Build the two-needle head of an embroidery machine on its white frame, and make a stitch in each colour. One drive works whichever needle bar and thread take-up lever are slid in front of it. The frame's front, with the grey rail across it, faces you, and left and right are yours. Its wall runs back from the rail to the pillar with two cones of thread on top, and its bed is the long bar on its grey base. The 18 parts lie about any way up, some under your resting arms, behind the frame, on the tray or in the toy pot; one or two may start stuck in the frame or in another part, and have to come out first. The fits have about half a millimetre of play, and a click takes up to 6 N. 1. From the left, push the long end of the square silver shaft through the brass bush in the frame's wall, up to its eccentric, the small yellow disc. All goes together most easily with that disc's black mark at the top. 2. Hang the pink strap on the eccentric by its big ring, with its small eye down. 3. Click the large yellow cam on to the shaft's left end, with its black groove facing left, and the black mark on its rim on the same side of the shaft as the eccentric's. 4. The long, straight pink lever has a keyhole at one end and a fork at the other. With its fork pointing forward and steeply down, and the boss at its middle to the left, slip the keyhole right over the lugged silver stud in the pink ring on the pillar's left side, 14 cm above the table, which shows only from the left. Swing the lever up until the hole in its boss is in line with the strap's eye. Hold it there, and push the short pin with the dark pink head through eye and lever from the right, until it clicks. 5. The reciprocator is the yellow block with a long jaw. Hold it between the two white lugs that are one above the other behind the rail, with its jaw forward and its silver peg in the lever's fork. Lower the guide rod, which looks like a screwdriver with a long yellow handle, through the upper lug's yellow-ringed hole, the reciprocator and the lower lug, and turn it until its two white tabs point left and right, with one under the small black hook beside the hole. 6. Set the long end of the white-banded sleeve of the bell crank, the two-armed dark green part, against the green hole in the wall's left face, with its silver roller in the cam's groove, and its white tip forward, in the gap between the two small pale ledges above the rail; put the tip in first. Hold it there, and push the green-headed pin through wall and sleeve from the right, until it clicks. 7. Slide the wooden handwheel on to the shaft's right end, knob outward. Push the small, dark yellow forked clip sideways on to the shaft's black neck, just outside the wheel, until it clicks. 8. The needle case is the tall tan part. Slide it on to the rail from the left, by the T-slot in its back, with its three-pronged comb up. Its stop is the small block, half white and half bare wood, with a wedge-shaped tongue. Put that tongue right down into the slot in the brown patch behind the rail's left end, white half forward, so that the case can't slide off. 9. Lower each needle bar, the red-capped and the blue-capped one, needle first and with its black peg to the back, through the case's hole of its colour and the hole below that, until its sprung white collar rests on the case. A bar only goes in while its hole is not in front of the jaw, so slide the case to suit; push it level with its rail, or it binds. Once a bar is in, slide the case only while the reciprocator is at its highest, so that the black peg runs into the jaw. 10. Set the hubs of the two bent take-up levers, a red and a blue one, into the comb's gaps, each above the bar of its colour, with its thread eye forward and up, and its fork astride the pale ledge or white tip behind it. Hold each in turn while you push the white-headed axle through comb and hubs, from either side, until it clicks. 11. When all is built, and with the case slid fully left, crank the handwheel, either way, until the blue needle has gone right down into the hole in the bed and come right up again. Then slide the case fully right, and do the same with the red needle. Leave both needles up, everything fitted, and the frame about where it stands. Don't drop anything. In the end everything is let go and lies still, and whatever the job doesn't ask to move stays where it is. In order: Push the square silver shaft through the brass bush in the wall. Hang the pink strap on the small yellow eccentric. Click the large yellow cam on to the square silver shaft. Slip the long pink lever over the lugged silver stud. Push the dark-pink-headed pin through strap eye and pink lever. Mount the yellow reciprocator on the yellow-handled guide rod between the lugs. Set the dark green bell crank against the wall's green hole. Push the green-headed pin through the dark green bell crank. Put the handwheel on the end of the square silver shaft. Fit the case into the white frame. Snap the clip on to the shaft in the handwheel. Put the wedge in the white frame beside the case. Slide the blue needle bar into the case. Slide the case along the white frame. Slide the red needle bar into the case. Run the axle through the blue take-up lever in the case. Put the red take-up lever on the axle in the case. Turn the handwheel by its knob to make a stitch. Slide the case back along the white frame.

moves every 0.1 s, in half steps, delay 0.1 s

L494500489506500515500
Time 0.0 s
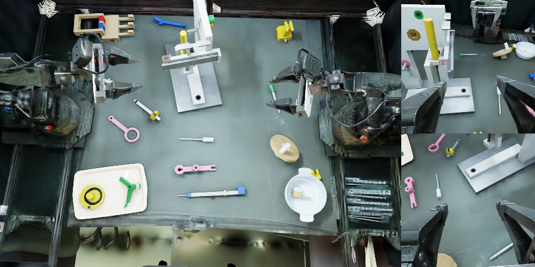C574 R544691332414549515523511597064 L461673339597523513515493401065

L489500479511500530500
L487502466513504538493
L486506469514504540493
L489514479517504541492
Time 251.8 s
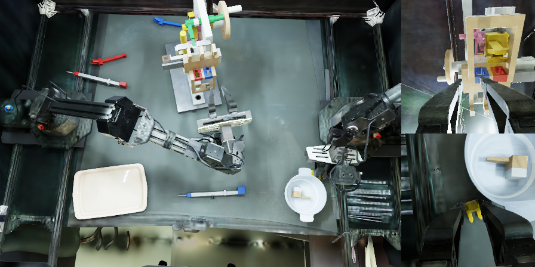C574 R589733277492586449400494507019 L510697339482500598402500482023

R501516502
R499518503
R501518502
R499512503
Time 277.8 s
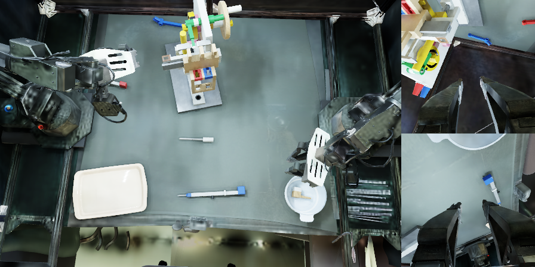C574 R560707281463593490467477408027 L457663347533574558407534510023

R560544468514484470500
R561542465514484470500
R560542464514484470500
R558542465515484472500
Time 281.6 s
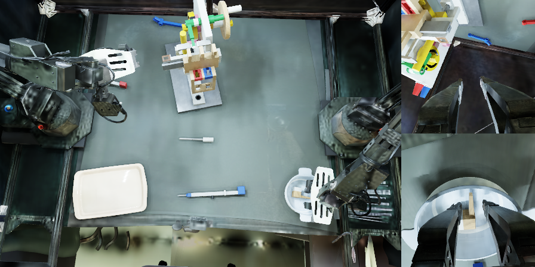C574 R578735263498600500481499402027 L457663347533574558407534510023

R497510504
R497508504
R497506504
R497502504
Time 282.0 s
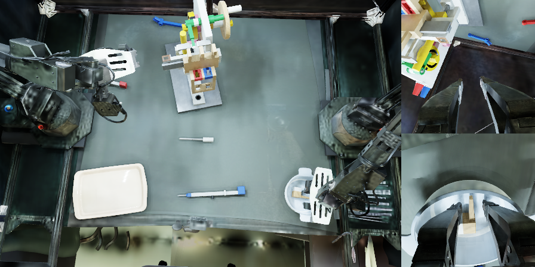C574 R578736263498600500482499402027 L457663347533574558407534510023

R498500505501502497473
R498500505501502497473
R497500504500502500487
R496500502
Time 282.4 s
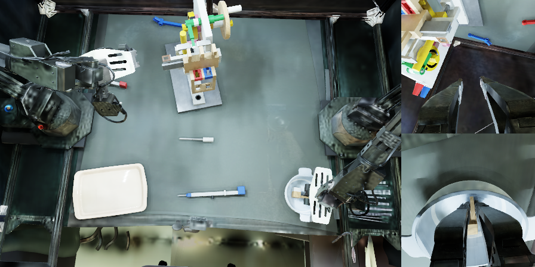C574 R578737263499600500481500402005 L457663347533574558407534510023

hold
hold
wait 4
R500480500 L522490482502514508500
R497458499 L542478464506526515500
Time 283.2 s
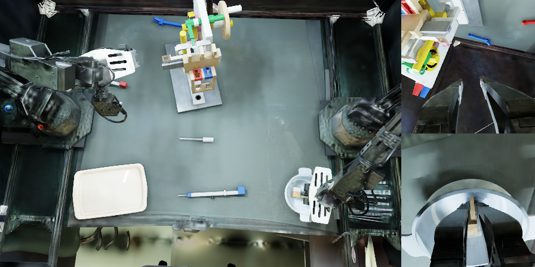C574 R578736264499600501481500402005 L457663346533574558406533511023

R496458497 L539478463504524512500
R490442494498498505496 L538476457504524512508
R485424492498494508496 L543474452506528515508
R485430492498494508496 L538476457504524512505
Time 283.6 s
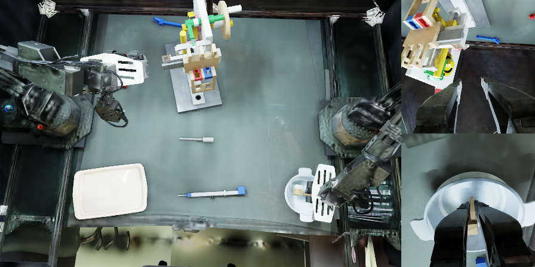C574 R578730265498600502482501402005 L464660341534575556406524525028

R478428496500492513496 L537478458504524512505
R471422497502488517496 L536478456504526512500
R469416496503486519496 L538478453504528512500
R463414495503484523496 L538478448505528513500
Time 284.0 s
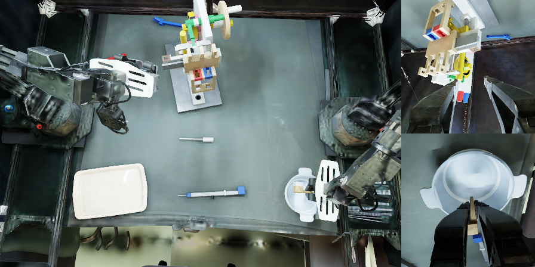C574 R573716266490599504486502401005 L471657333536576554410514541034

R458416497506482528496 L537478446505528513500
R457424496505484527496 L533480451504526512500
R452426496506486528496 L533482446504528512508
R445424495508486532496 L535484443505532513508
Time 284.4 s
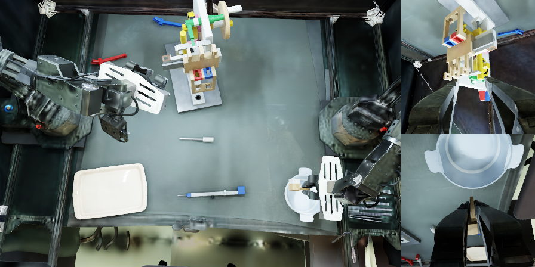C574 R566705267475597507493506400005 L477655325537578551416504555038

R452434494506486528496 L529484448504528512500
R449434493507488530496 L528484447504528512500
R442430492508488532496 L528484442507530512500
R450438490506490528496 L523486449506526511500
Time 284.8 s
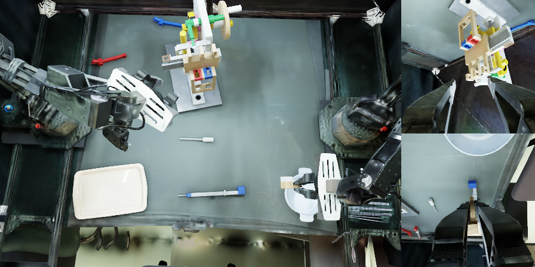C574 R557695268458590511497511401005 L483653316539579548427495568042

R447436490507490530496 L523488445503528510508
R441434491509490534496 L524486442504530512508
R447440490509492529496 L520488449503528510505
R444444489509492529496 L518490445506528511500
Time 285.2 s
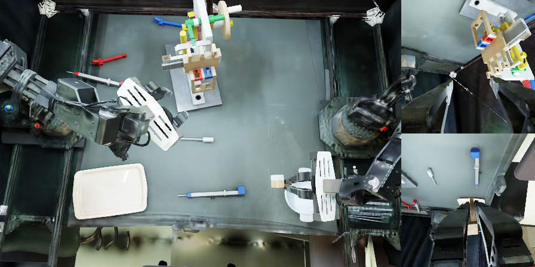C574 R548686268443581514499516401005 L488653307540580544440487579049

R437440488508492532496 L520490440506532511500
R443446487508492528496 L515490447505528509500
R438446490507494530496 L513490443505528509500
R430444492509496534496 L514490441506530511500
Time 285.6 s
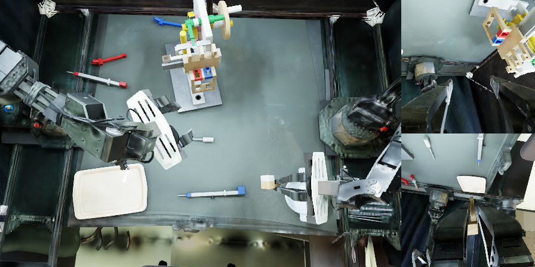C574 R539679267431571515500521402005 L491653299541581541454479586050

R436450495509496529496 L510492447505528509500
R432454495509496529496 L509492445504528507500
R424454497511496533496 L508492442505530509500
R427456498511496530496 L506492447505528509500
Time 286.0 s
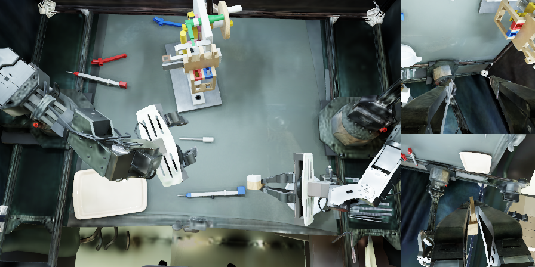C574 R528673267420557518498527404005 L494654289542582538470472591050

R423468504511494526496 L504492448504528507500
R418478512510494524496 L504492448504528507500
R417484514510496524496 L502494449504528507500
R442488510508498519496 L498490462501520506500
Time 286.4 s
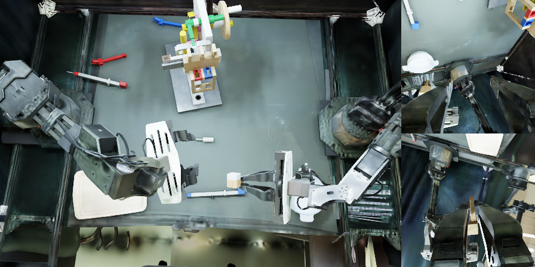C574 R517671269413546519496532405005 L496656282542583536484468593050

R457494509507496512496 L497490468500518504500
R464500510504496507496 L497490472502516504500
R467508515505498504496 L495490473501518502500
R470506516505500504496 L494488476501516502500
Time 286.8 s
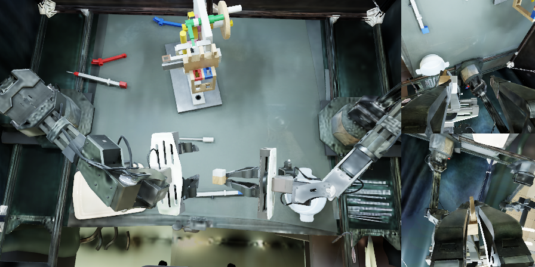C574 R509672272411541519495534406005 L496657276542584534495465594050

R477504512505500504496 L494486480500512500500
R480500509 L495486482498510501500
R483500507 L494484485498510501500
R484500508 L495486487498510501500
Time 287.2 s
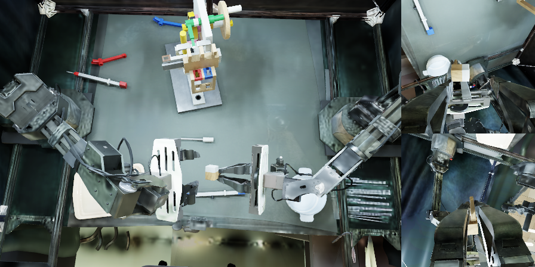C574 R505674274411540520495535406005 L497657274543585532500464593050

R484500508 L494486485500510500500
R484500508505498504496 L493484486500510500500
R488498504 L493484490500508500500
R493494499 L494484494497506499500
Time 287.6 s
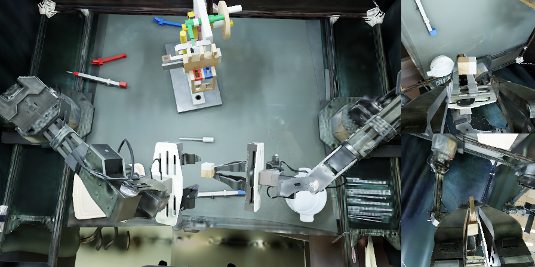C574 R504675275410539520495535407005 L497658272542585532503463593050

R496494497 L494484497
R496492497 L494482497
R497492499 L495482498
R496490497 L495482498
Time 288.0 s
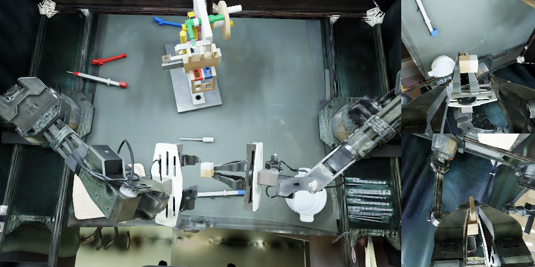C574 R503675275410539520495536407005 L497658272543585531504463593050

R497492499 L495484498
R497494499 L495486498
R497496499 L496486502
R499496498 L496490500
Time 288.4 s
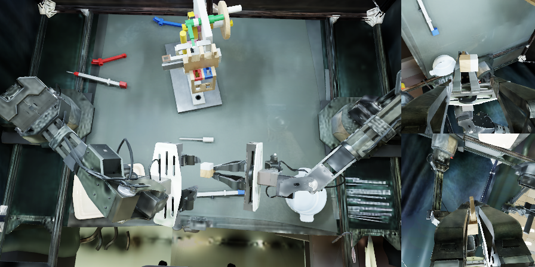C574 R503675275410538520495536407005 L496657271543585530505464593050

R499496498 L498494501
R499496498
R499496498
hold
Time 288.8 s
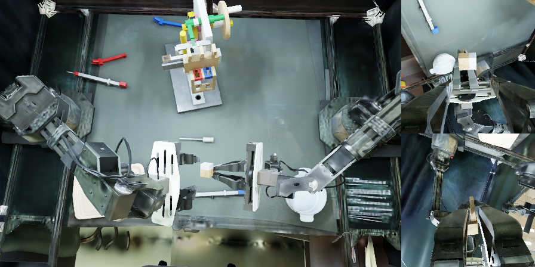C574 R503675275410538520495536407005 L496656272544585530505464593050

hold
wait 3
L510522506503498501500
L517536511
L517538511504496500500
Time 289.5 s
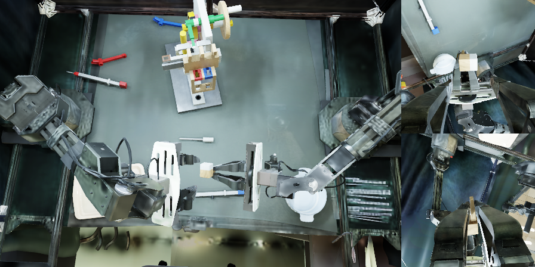C574 R503674275410538520495536407005 L497658271544585530506464593050

L516534514504496500500
L517532520504494500500
L517528520503494501500
L515522519
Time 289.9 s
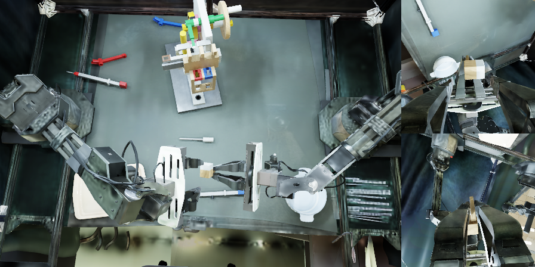C574 R503674275410538520495536407005 L499663272544584532506462592050

L515520519
L514522518
L514522518
L511520517
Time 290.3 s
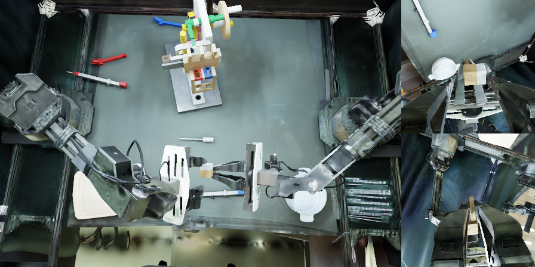C574 R503674275410538520495536407005 L500666273544584532506462592050

L508512516
L507510514
L508510516
L508508516
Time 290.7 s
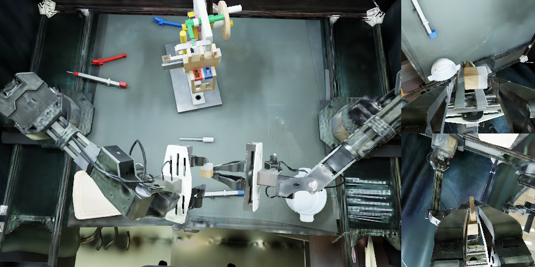C574 R503674275410538520495536407005 L501667273544584532506462592050

L506506515
L504504512500496500460
L504506512500496500460
L503506510500496500465
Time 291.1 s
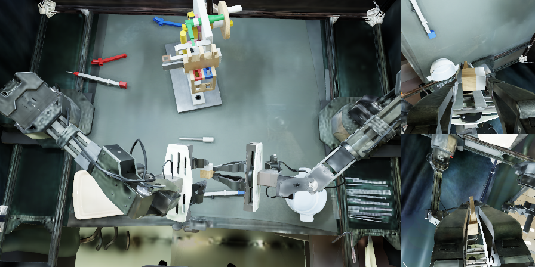C574 R503675275410538520495536407005 L501667274544584533505462592030

L502506508501498502472
L503506505501498502472
L503506505501498502472
L502506504
L503506505
L503506505
L502506504
L504504503
L502506504
L502504504
L502504504
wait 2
L503504501
hold
L503504501
L503504501
R500498500500500500515 L503504501
R500498500500500500515 L503504501
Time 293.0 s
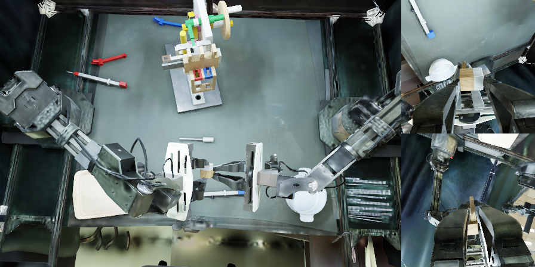C574 R503675275410538520495536407006 L501667275543584533504462592030

R500500500500500500510
L496494493
L496494493
L496494493
R511498499 L496492493
R519496497 L496494493
R530490493 L497496495
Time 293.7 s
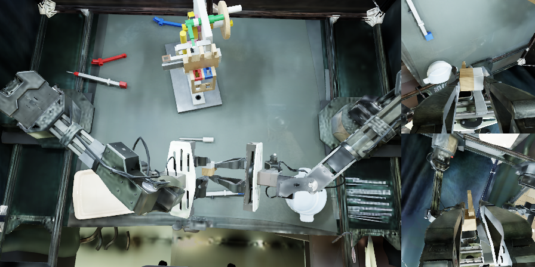C574 R503674276410538521494536407018 L502668276542584534503461592030

R536488488 L495494496
R531496486 L498496496
R528498489 L496496497
R526502493 L497496499
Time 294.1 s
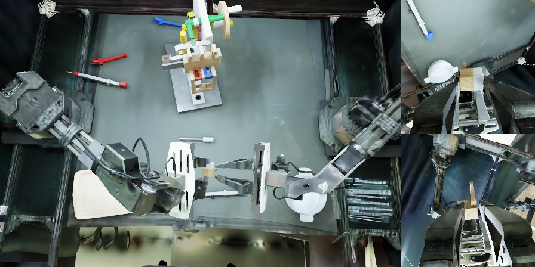C574 R507671274409537521493536407018 L502668275543584534504461592030

R526504493 L497496499
R525504491
R525506491
R524506494
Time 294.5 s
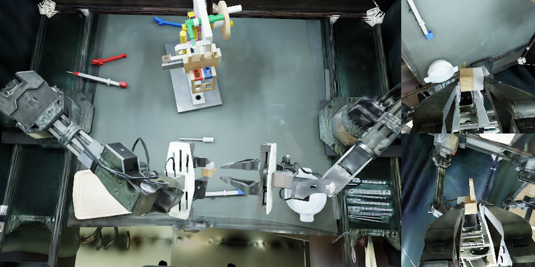C574 R510670274409537521493536407018 L502668275543584533504461592030

R521506493
R515508494
R512510496
R510512497
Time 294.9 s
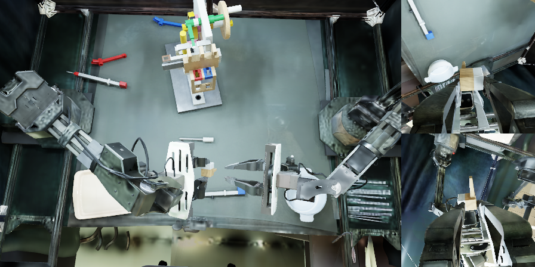C574 R512669273409537521493536407018 L502668275543584533504461592030

R509512495
R509512495
R509512495
R505508497
R504504498
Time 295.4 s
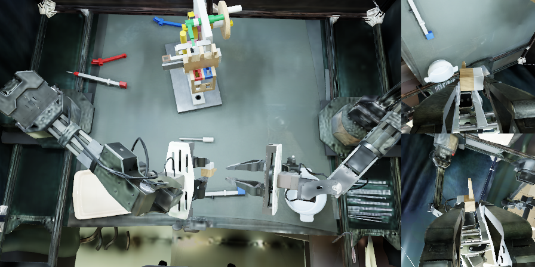C574 R513670273410538520494536407018 L502668275543584533504461592030

R502504499
hold
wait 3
R503518510491508491500 L480488517495486498490
R509534520483516484500 L457476534490474498490
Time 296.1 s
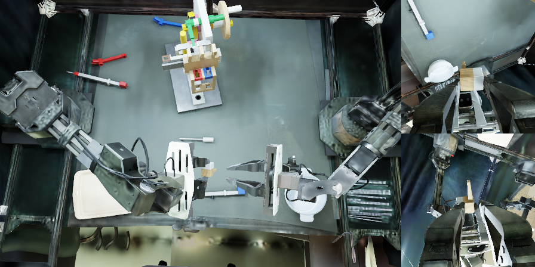C574 R513671273410540520494535407018 L501667276542584534501462593030

R507534521484518486500 L460474535490476498490
R505538527483522484506 L457476539488474499490
R504548534478526480506 L455480547486466499490
R505556536474530477506 L454480554486460499490
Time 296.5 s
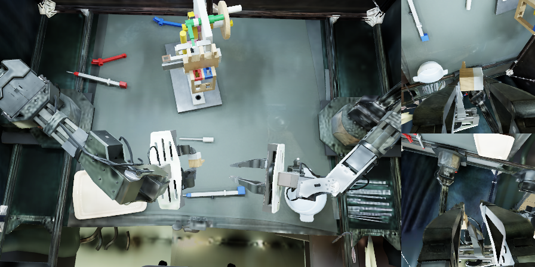C574 R516678277418551525488526404023 L492662281538586533485470594030

R504558534474532477500 L458482558486458499490
R508556528473532478500 L465486557486458499490
R509556525473532478500 L468490555486458499490
R509554522473534478505 L472492553486458496490
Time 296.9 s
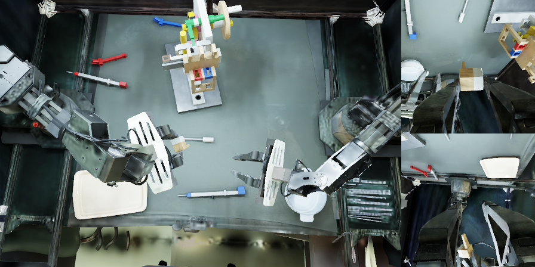C574 R519688282430566529474514405026 L485658290532589534461480590030

R509554520473536478505 L475494552486456496490
R511552517474534480506 L478496548487456498490
R510550515474534480500 L481498546487458498490
R511548512472534481500 L485498544487458498490
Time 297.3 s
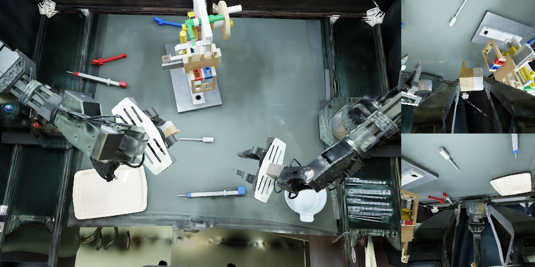C574 R522697285445578530458504410033 L480656297526591533438490578030

R510548511472536481500 L487500543487456498490
R511544508472536481505 L488502542487456498490
R511542503472536481505 L490504541487456498490
R510540502472536481505 L491504539489458497490
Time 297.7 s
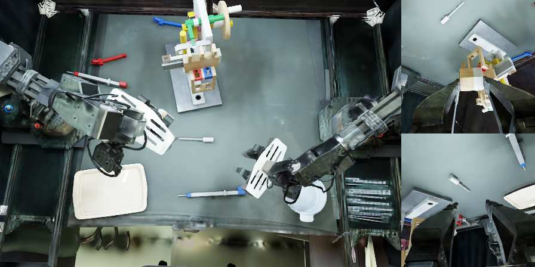C574 R525704286460588525441497419038 L477655304521593531420498559030

R510540497472536481500 L493504538489456497490
R509538495472536481500 L496504536489456497490
R508536494473538483500 L499504537489456497490
R504532491473538483500 L499504537489456497490
